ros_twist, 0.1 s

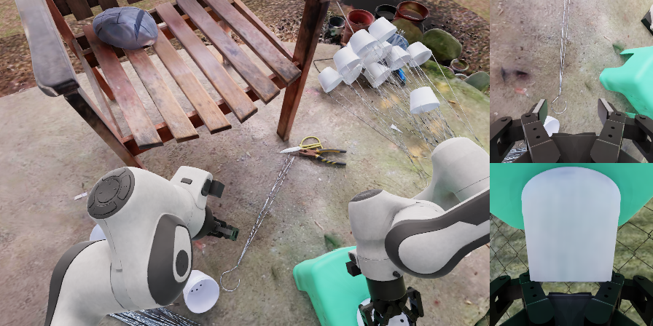R -183 -123 256, -84 15 -52, -18 -98 0, 61. L 190 135 353, -5 -33 -94, -73 -63 26, 62. Camera 18 156 969, 42 -22 -88, -45 -89 0

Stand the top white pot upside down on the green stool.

right_twist: {linear: {x: -0.002, y: 0.003, z: -0.004}, angular: {x: 0.00, y: 0.00, z: 0.00}}
right_gripper: {position: 0.061}
left_twist: {linear: {x: 0.000, y: 0.000, z: 0.000}, angular: {x: 0.00, y: 0.00, z: 0.00}}
left_gripper: {position: 0.062}
